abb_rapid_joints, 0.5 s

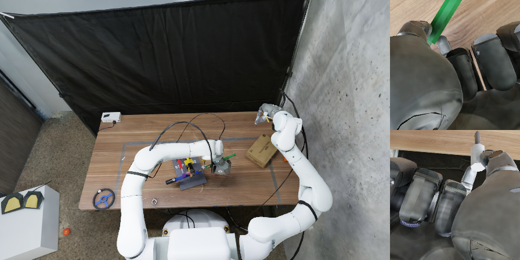R joints 8 -70 -31 -118 -20 -54 77, 579 -329 477, 6 23 -97, -87 49 5, 12, tips -38 -153 229, -37 -174 230, -13 -144 130, 6 -146 130, 25 -150 123. L joints -49 5 101 -92 115 -54 41, 483 -150 217, 72 -29 -63, -70 -36 -62, 13, tips -33 151 232, -34 172 232, -12 143 138, 9 144 134, 28 149 125. Camera -86 2 1391, 56 -1 -83, -4 -100 -2
T_ROB_R: MoveAbsJ [8.4,-70.3,-30.8,-118.2,-19.7,-53.5,77.0], vmax, fine, tool0;
T_ROB_R: g_MoveTo 12.3;
T_ROB_R: Set_thumb [-37.5,-153.1,228.5];
T_ROB_R: Set_index [-37.1,-173.6,230.3];
T_ROB_R: Set_middle [-13.3,-144.2,130.4];
T_ROB_R: Set_ring [6.0,-145.7,130.1];
T_ROB_R: Set_little [24.7,-150.5,122.7];
T_ROB_L: MoveAbsJ [-48.9,5.1,101.5,-91.6,115.0,-54.2,40.6], vmax, fine, tool0;
T_ROB_L: g_MoveTo 12.8;
T_ROB_L: Set_thumb [-32.6,151.2,232.3];
T_ROB_L: Set_index [-33.8,172.2,232.4];
T_ROB_L: Set_middle [-12.1,143.0,138.0];
T_ROB_L: Set_ring [8.6,144.0,133.6];
T_ROB_L: Set_little [28.4,149.3,125.4];

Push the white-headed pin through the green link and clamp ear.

T_ROB_R: MoveAbsJ [14.7,-72.9,-37.5,-117.7,-13.3,-56.7,73.9], vmax, fine, tool0;
T_ROB_R: g_MoveTo 0.0;
T_ROB_R: Set_index [-37.1,-173.5,230.2];
T_ROB_L: MoveAbsJ [-48.2,2.0,103.7,-89.0,117.9,-51.7,42.9], vmax, fine, tool0;
T_ROB_L: g_MoveTo 0.0;
T_ROB_L: Set_thumb [-32.9,150.6,232.6];
T_ROB_L: Set_index [-33.6,171.8,232.2];
T_ROB_L: Set_ring [8.7,143.8,133.7];
T_ROB_L: Set_little [28.3,149.5,125.3];
